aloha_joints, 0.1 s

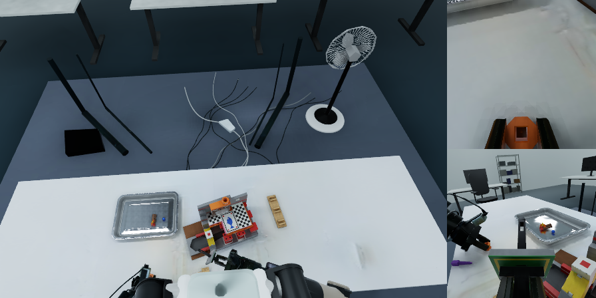R joints -7 -49 52 -120 1 -13 -72, 176 10 178, 41 91 -10, 91 -41 -9, 14. L joints 33 55 -14 -110 73 -7 128, 153 346 25, 68 -20 -71, -29 -96 0, 27. Camera -96 -14 1426, 57 -3 -82, -8 -100 -2
[0.572, 0.959, -0.251, -1.926, 1.281, -0.118, 2.232, 0.57, -0.124, -0.851, 0.901, -2.100, 0.009, -0.228, -1.251, 0.29]

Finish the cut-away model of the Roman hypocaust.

[0.613, 0.944, -0.201, -1.968, 1.294, -0.083, 2.253, 0.00, -0.124, -0.851, 0.901, -2.100, 0.009, -0.228, -1.251, 0.00]
